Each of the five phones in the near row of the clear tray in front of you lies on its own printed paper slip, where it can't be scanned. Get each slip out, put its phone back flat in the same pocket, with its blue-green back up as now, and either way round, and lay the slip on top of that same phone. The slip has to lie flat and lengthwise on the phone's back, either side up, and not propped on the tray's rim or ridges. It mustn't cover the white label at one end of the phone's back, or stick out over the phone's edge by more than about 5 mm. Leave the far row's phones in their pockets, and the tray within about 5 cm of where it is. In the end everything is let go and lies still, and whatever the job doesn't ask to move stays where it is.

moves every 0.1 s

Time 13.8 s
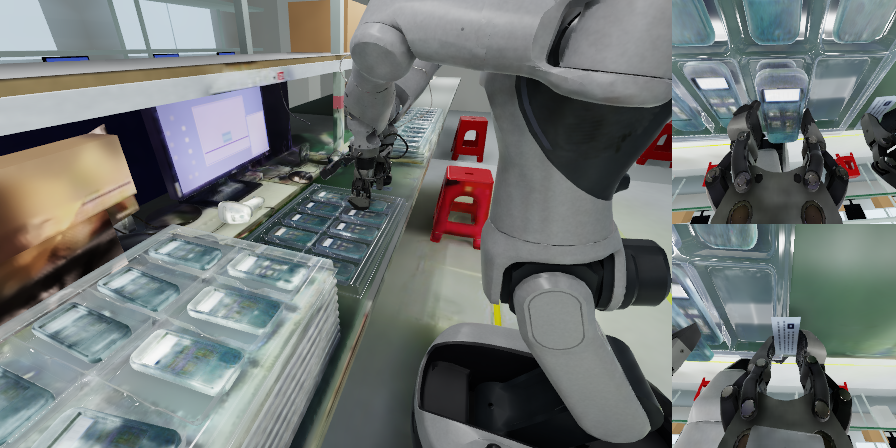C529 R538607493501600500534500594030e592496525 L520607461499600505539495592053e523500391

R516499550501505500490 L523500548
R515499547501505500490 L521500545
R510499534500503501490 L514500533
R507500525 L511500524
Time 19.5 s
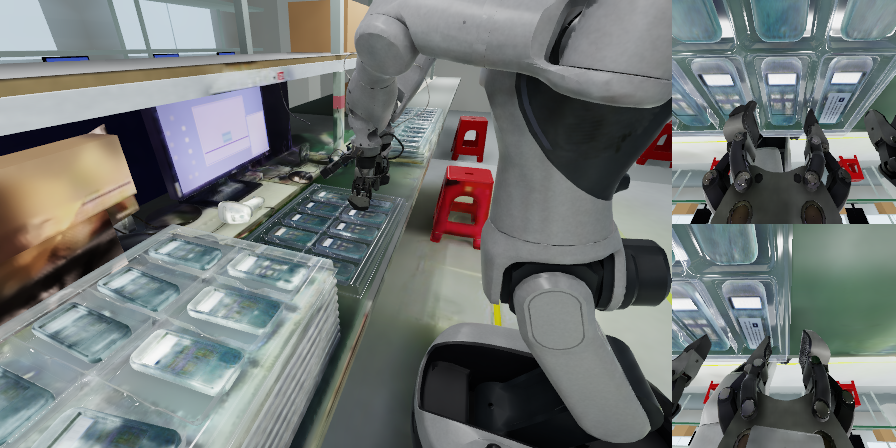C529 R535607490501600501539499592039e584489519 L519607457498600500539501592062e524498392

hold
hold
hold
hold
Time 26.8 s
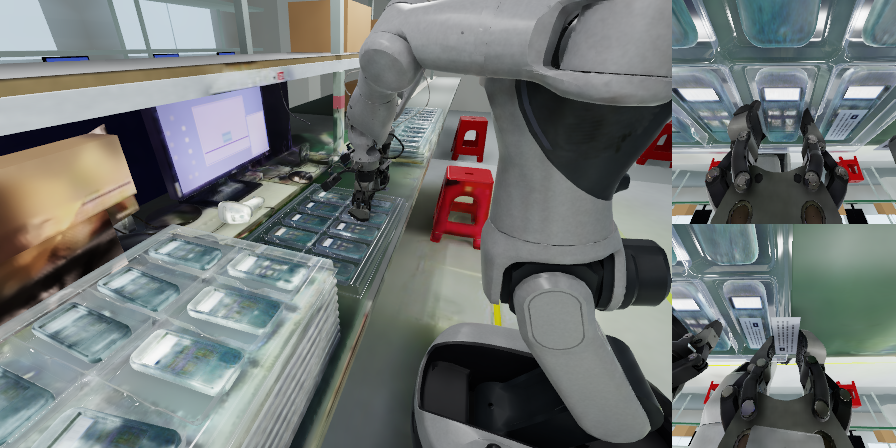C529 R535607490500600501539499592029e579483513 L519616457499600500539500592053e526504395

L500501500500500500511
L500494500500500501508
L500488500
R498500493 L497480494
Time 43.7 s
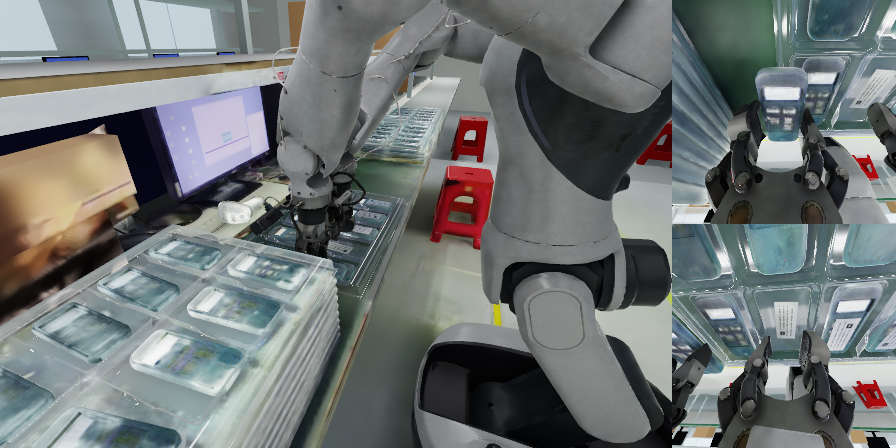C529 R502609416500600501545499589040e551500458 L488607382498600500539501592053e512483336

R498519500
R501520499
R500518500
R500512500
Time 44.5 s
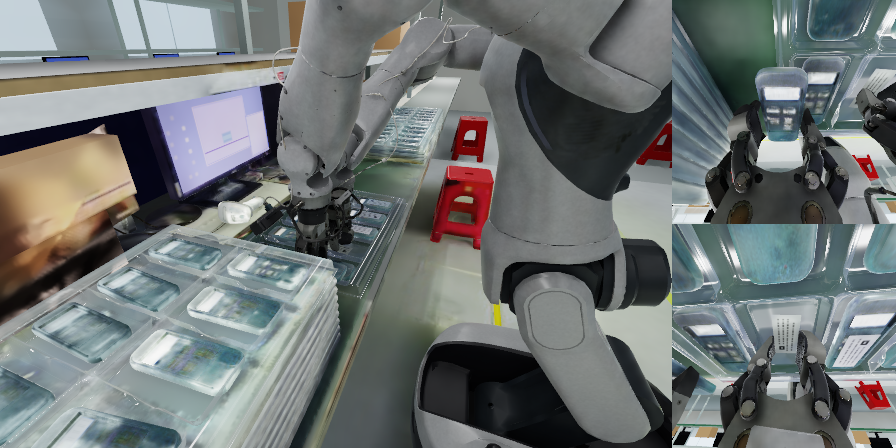C529 R502617416501600500545500589029e551507456 L488607382498600500539500592053e512483336

R500501501500500500487
R500494501500500500487
R500488501501500500487
R502479508e500483516 L503500507
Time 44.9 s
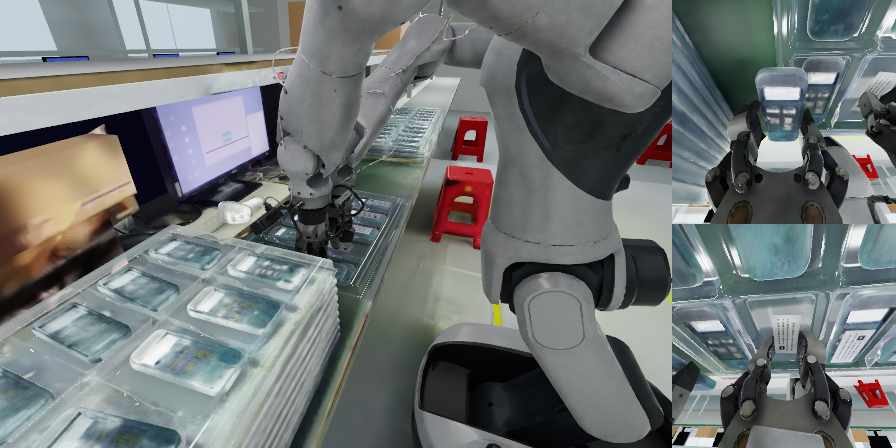C529 R503614416501600501545499589029e551505458 L488607382498600500539500592052e512483337

R504473514e501476524 L506500514
R510477527499499501490 L511500528
R515484537 L515500538
R520491545500498500490 L519500546
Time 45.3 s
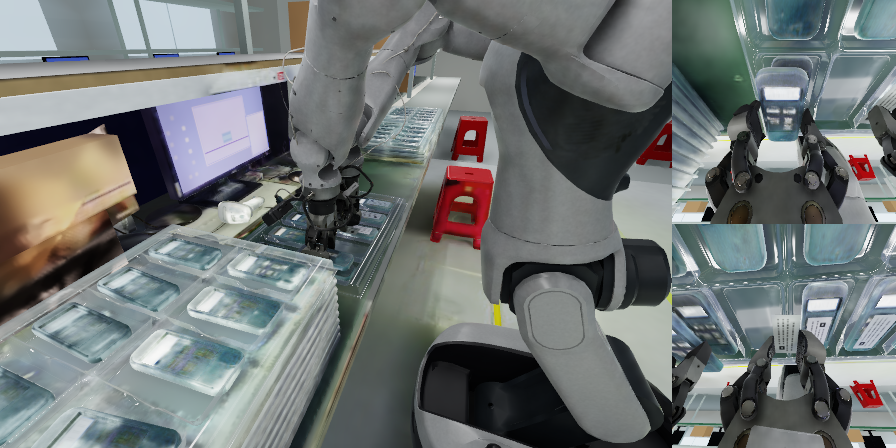C529 R508608427501600500543500590029e553496470 L493607394499600500539501592052e510485343

R521495548500497500490 L520500549e496515525
R521497548 L519500547e497516525
R520497545500499500490 L518500545
R514497533e510483517 L513501533
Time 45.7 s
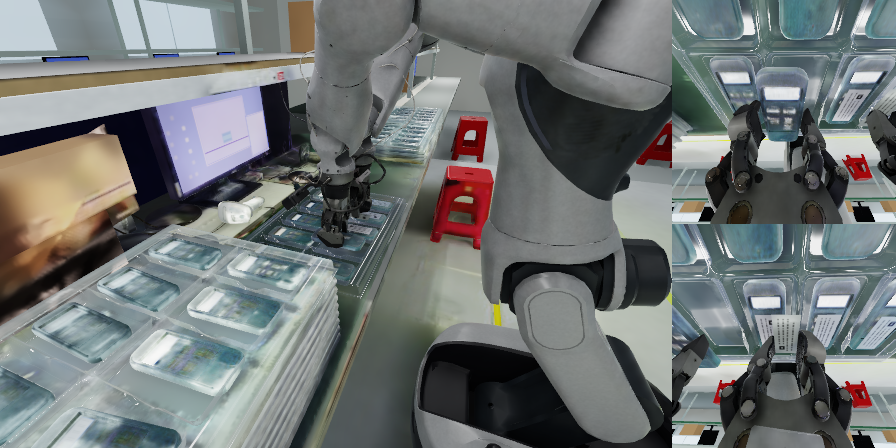C529 R516607444501600500540500592029e557489482 L501607411499600500539500592052e509489353

R509498524501499500490e507486508 L509501523
R504498512 L503500511
R501498504 L500500504
R499498500 L499500500
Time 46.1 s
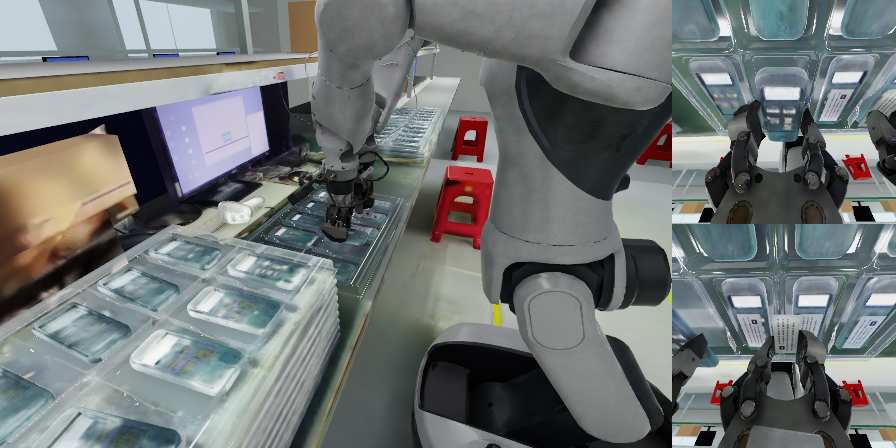C529 R518607448501600501539499592029e558486484 L502607415499600500539500592052e510491356

R498498500
R498498501
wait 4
L500513500
L500525500
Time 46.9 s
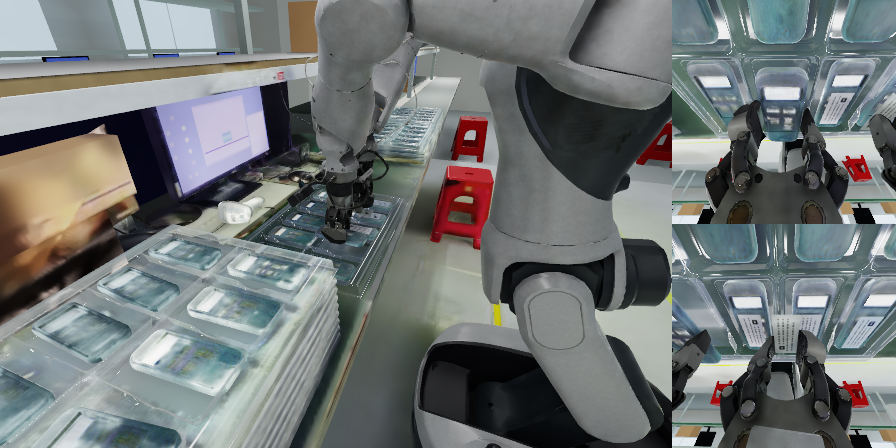C529 R518607448501600501539499592029e558486484 L502610416498600501539500592052e509492357

L501527499
L500521499
L499511500
Re499495494 L500506499
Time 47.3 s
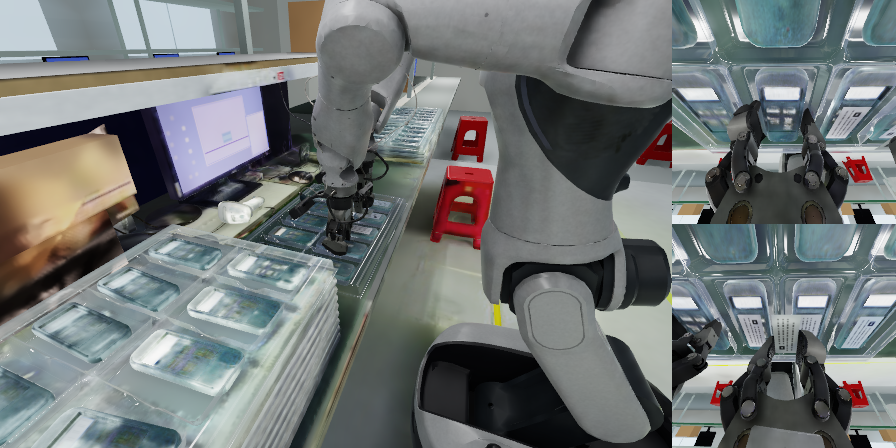C529 R518607448501600500539499592029e558486484 L502616416498600500539500592052e509497359

Re499495493 L500502500500500500514
L500501500500500500511e501495505
L499494500500500500508e502489504
L497486499
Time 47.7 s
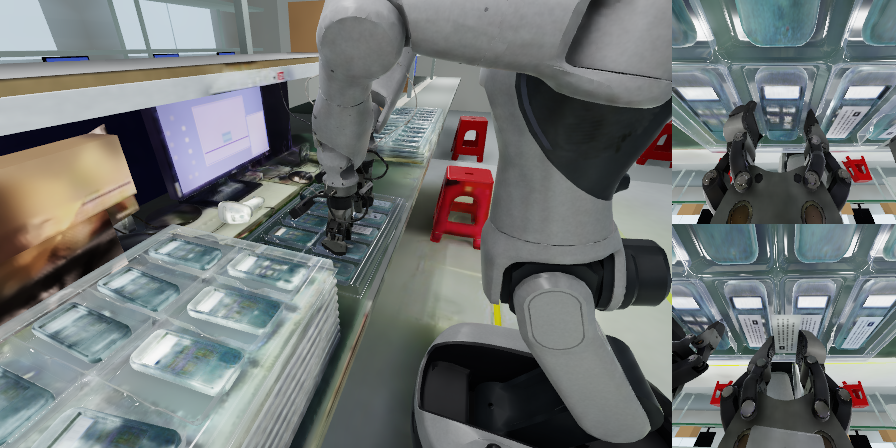C529 R518607448501600501539499592029e558485482 L502615416499600500539500592062e510495360

R500501497 L497473497
R499501495 L497463493
R497501489 L491446484
R496501483 L488435476
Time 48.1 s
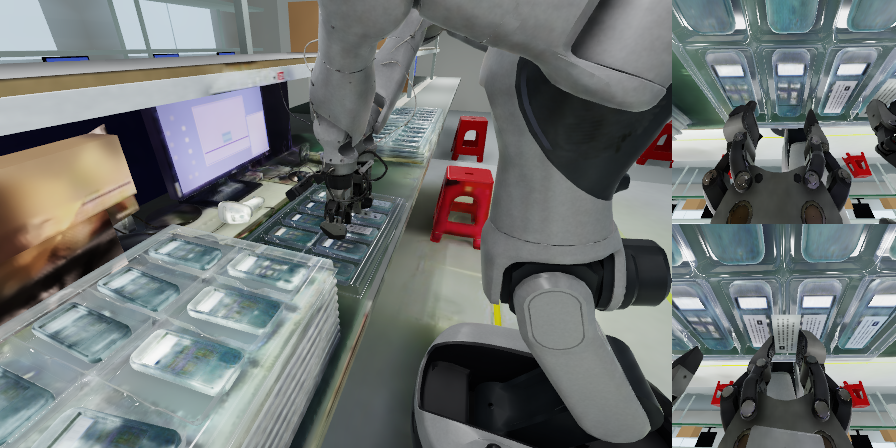C529 R517607446501600501539499592029e557486480 L501599411500600500539500592062e512483352

R494501473 L479433463
R493501467 L477436454
R491501462 L474448445
R491501460 L473458442e523481443
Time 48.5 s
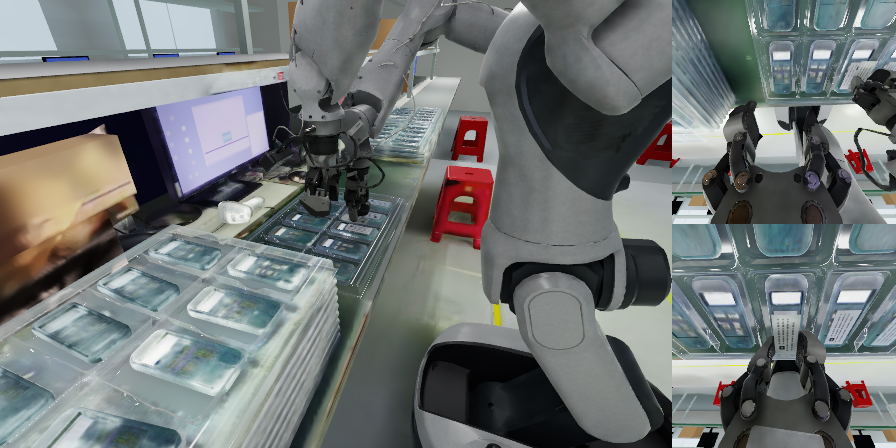C529 R513606434501600501539499592029e554489473 L492576392499600500540501592062e519467334

R491501459 L474476440e519495446
R491502459 L475488442
R492502462 L478496446
R493502465 L479498451
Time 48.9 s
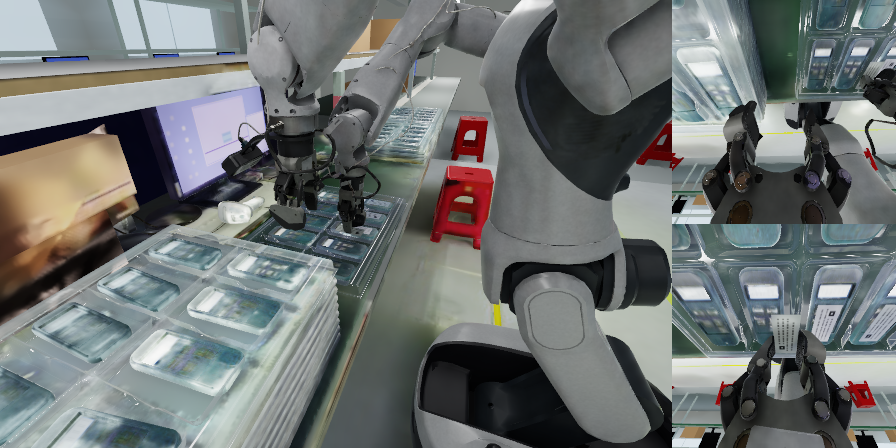C529 R510606419501600501539499592029e552493463 L483571370499600500540500592062e526466317

R496506475 L485499465e509508476
R498509483 L490499476e506508482
R500513492 L496499491
R501516497 L499500497
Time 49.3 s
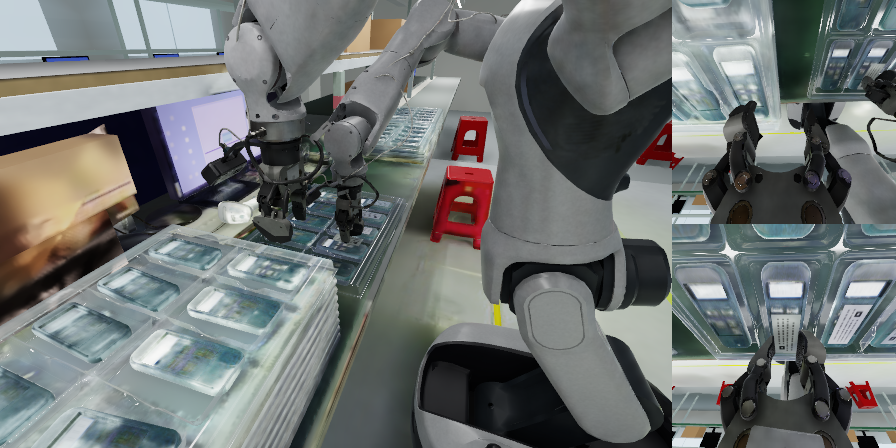C529 R508610413501600501539499592029e551498458 L480571362498600500539501592062e528469312

R501514499
R501510499e499510503
R501506499e499507504
R502503499
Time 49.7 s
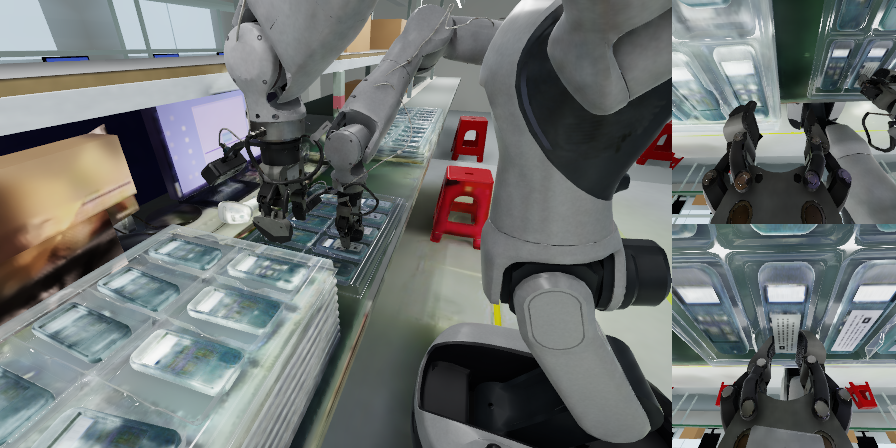C529 R508613413501600501539499592029e551501458 L480571362498600500539501592062e528469312

R500501500499500500514
R500501500499500500512
R501494499500500500509
R502488499
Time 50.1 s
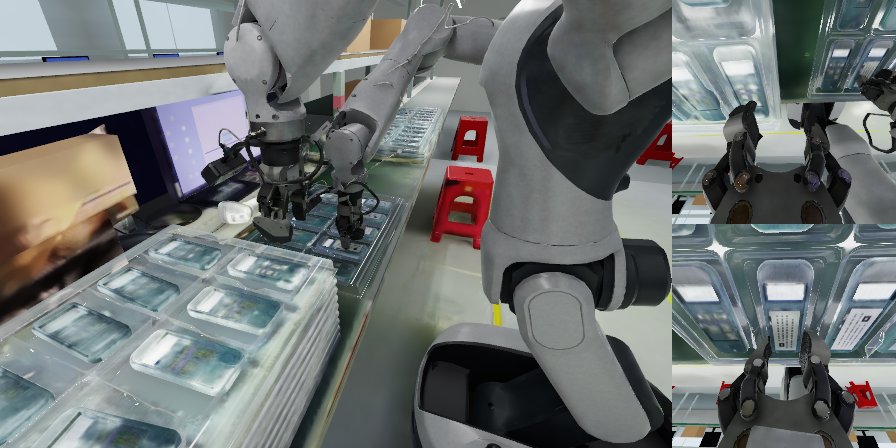C529 R509612413501600501539499592040e551501458 L480571361498600500539500592062e528469311

R495485494499500501522
R489487489498500502522
R483490478496500502514
R479492469495500502500
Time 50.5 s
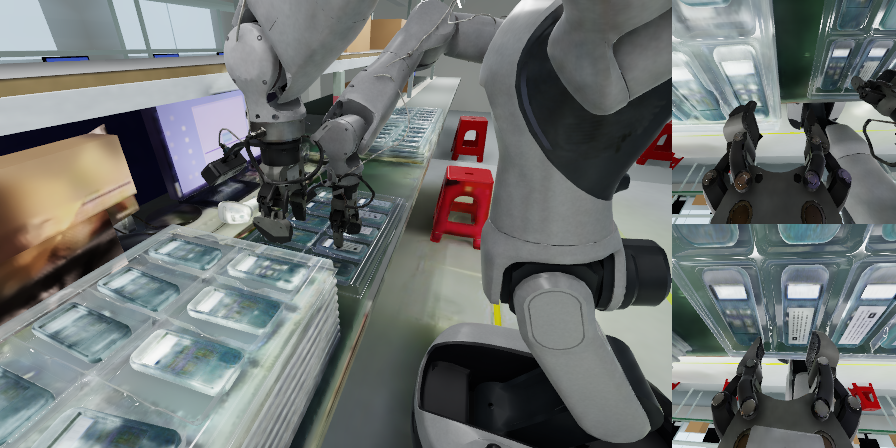C529 R504607407499600497539503592061e551500456 L480571361498600500539500592062e528469311

R477497465494500503500
R477500464494499503500
R483502473496499502500e501528487
R489502478496501501500
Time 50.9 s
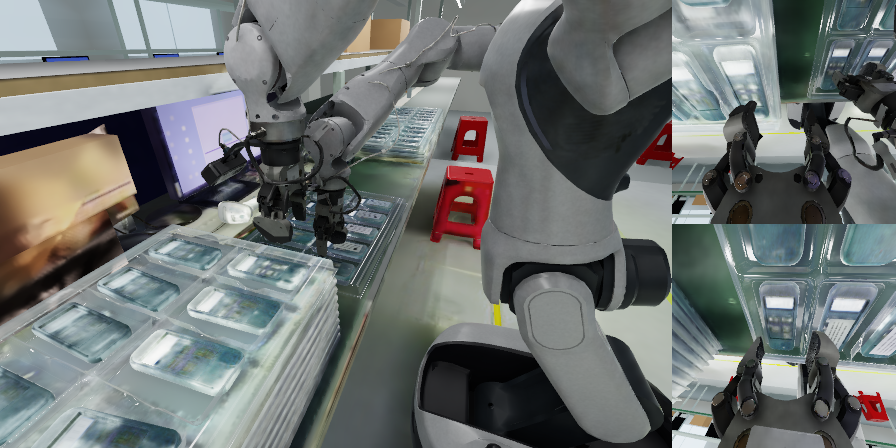C529 R496606396495600491538510592061e552508449 L480571361498600500539500592062e528469311

R497502487497501500500
R501501493
hold
hold
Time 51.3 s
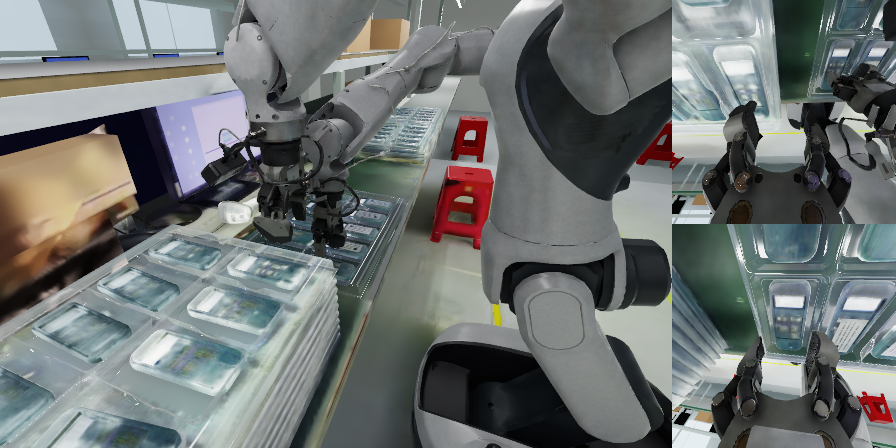C529 R495607394496599489539512591061e552512449 L480571361498600500539500592062e528469311

hold
R499511499
R499522499
R503525497
R504521496
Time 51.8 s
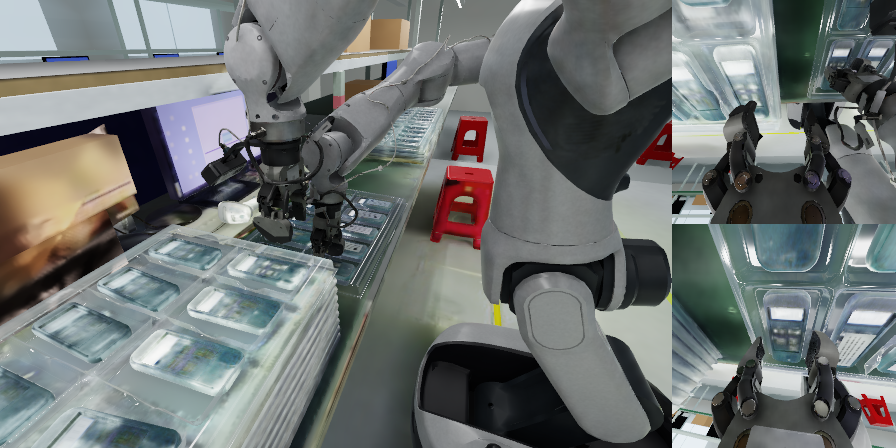C529 R494614395495599490538511592061e553519448 L480571361498600500539500592062e528469311

R503512497
R502506497
R500502498500500499478
R501500498500500499478
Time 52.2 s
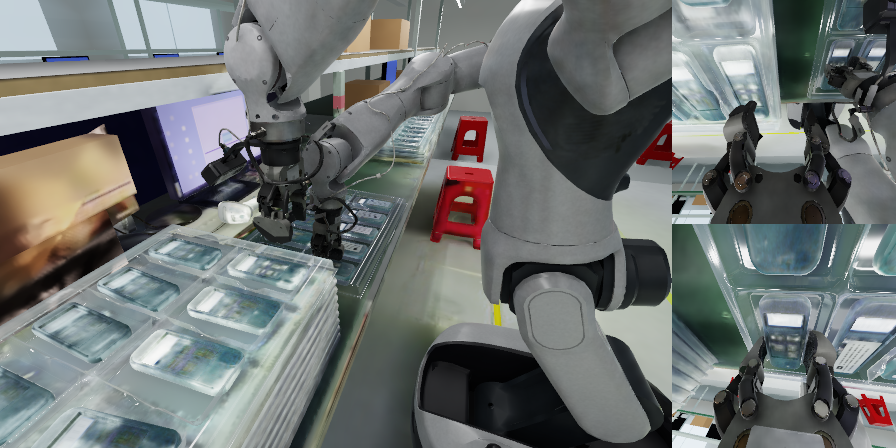C529 R494616394495599490538511592053e554523448 L480571361498600500539500592062e528469311

R503493496498500499485e498494503
R502487498499500500488
R501480504500499501488 L501500504500500500482
R501477509500500500488 L503500508500500500482
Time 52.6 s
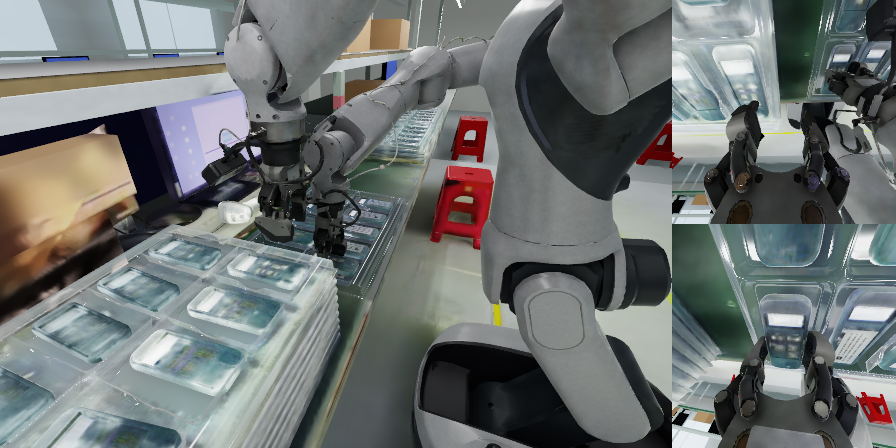C529 R496611394496599489538512592051e553520452 L480571362499600500539500592052e527469312

R504481520 L507500518500500501488
R507487527 L510500526
R512493534 L514502533
R513496537 L515504536
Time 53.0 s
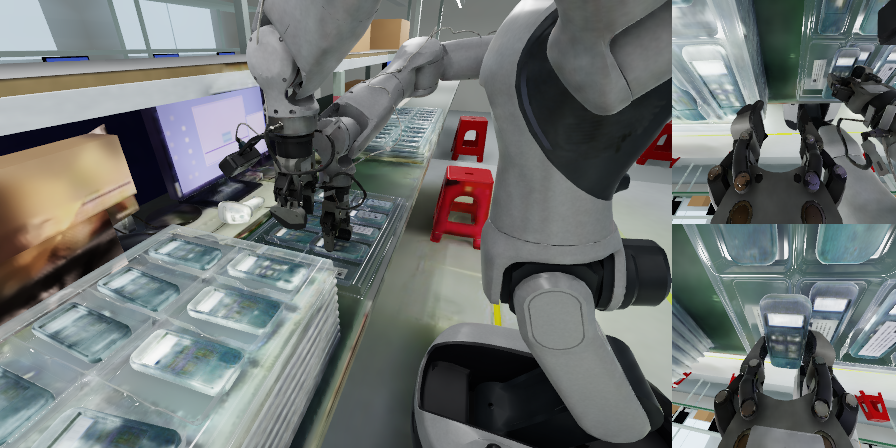C529 R500607404496599489538512592051e552515466 L484571372498600500538501593045e525468317

R514498539 L516514538
R514498539e506483539 L516523538e481517522
R513498537e506480533 L517537535e477526523
R511498538 L517546534
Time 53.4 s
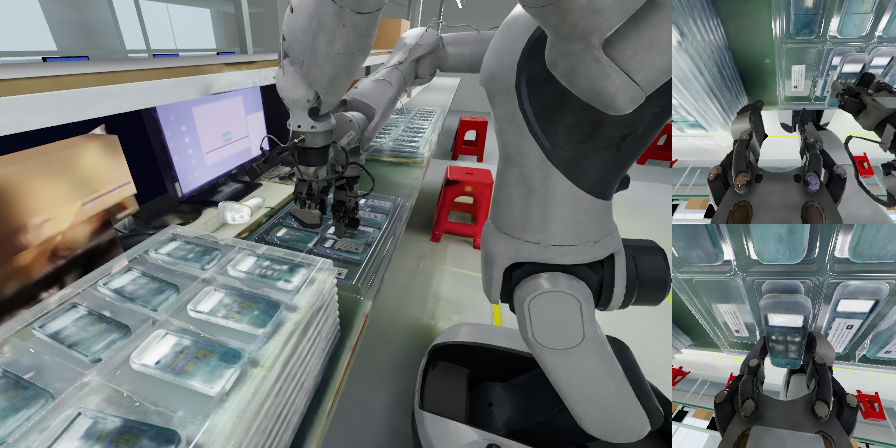C529 R506607419496599489539512592051e554510480 L490582387497600500538501592045e518475326

R509498530 L514552526
R508499523 L511554521
R504499514e502483506 L508551513
R502499510e500480499 L506547508
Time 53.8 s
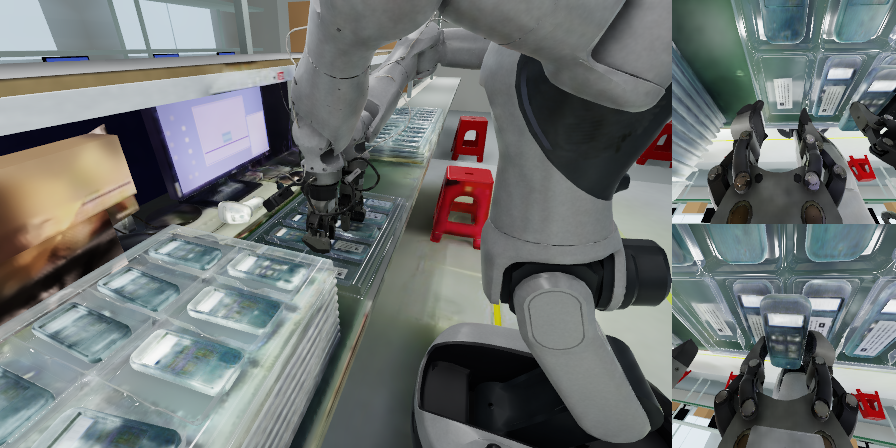C529 R509607426497599488539512591051e556506487 L493602394497600500539501592045e511486335

R499497506 L503528503
R499498502 L502510502
L499500502
L500500502
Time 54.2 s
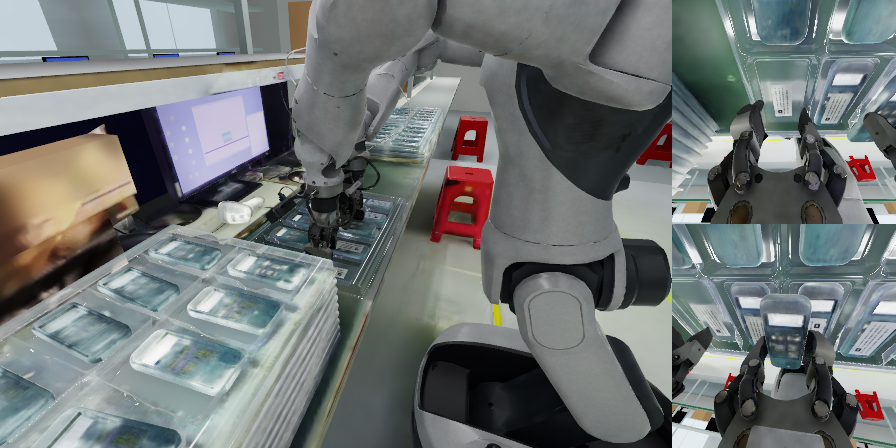C529 R509607427496599489539512591051e555504486 L494607394498600500539501592045e510490337

hold
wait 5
L505505497500497500500
L511509493500494500500
L510515494500496499500
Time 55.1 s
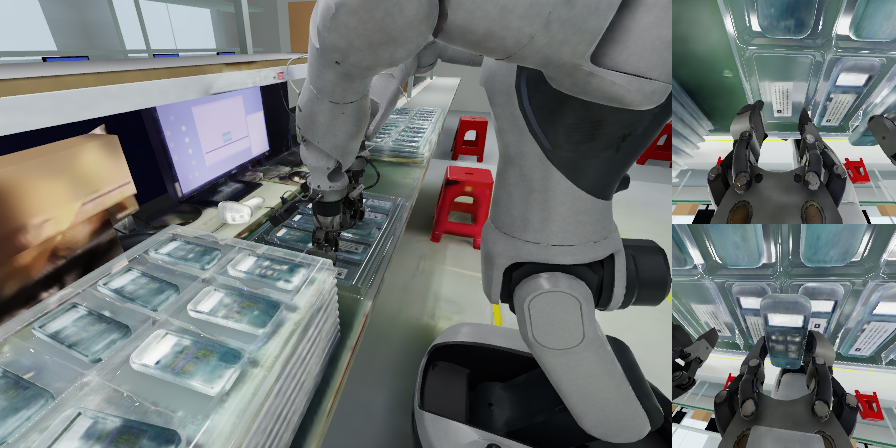C529 R509607427496599489539512591051e555503486 L496609393497600500535501594045e510492336

Re498484490 L504519498
Re497481487 L500519500
R498499504 L500517499
L500512499
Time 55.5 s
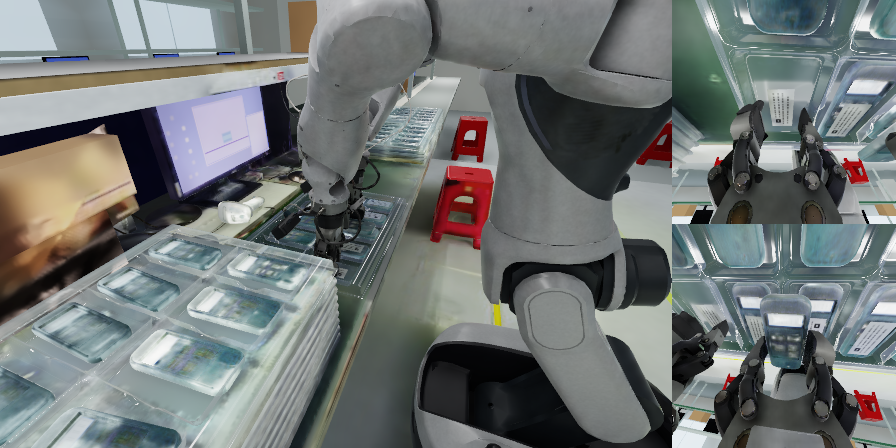C529 R509607427496599489538511592051e555499483 L496616393498600500534501594045e509497337

L500507499
Re498486488 L500503499500500500471
Re498483486 L500501500500500500471
R498499503 L501501501501500500481e500496505
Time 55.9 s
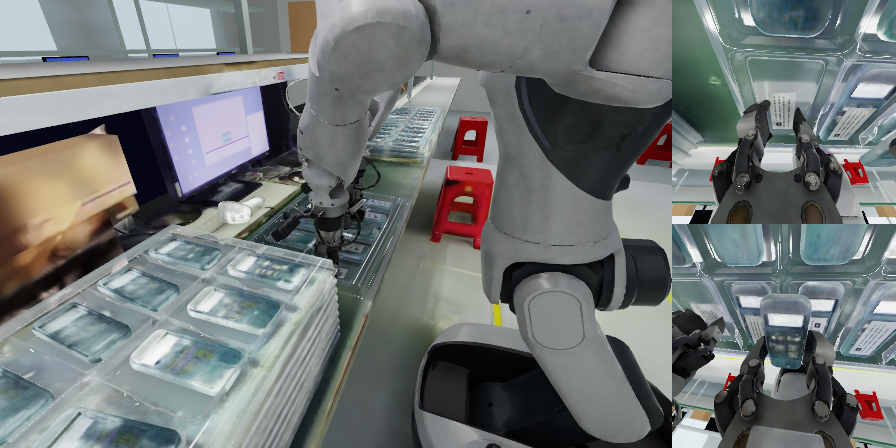C529 R509607427496599489539512592051e554496480 L496617393498600500533501594030e509497338

L501500500501500499488e500495505
L501494500500501500488
Re499490490 L501488500500501500488
R499500497e499490488 L499473498
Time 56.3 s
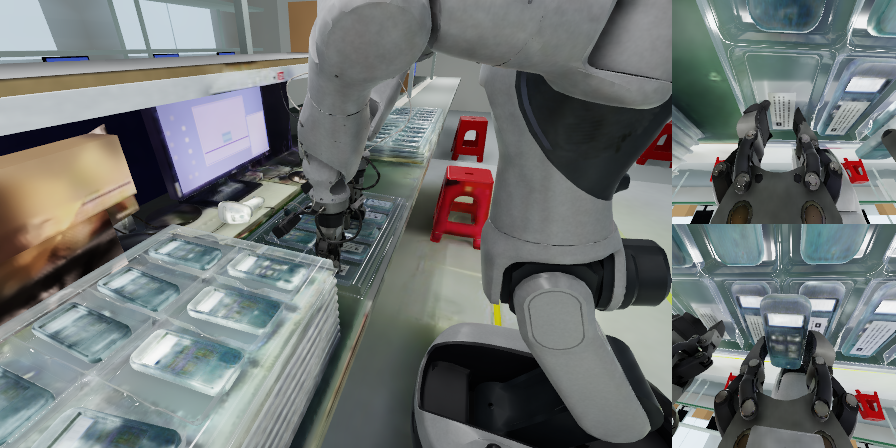C529 R509607427496599489539512591051e554495479 L497613393498600500534500594030e510493338

R497499497 L497462495
R495499489 L492446490
R493500484 L490436484
R491501474 L483432477500501501490
